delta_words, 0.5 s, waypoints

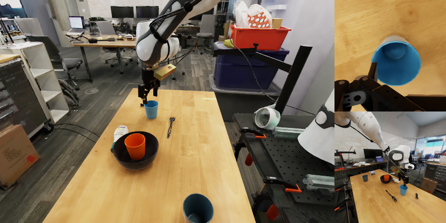R -83 388 715, -1 100 2, -48 1 -87, 88. Camera 507, 0 54 84, 100 0 0

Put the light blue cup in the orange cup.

R left 2 down 26 away 21 tipnear 1 cw 2 tipright 1
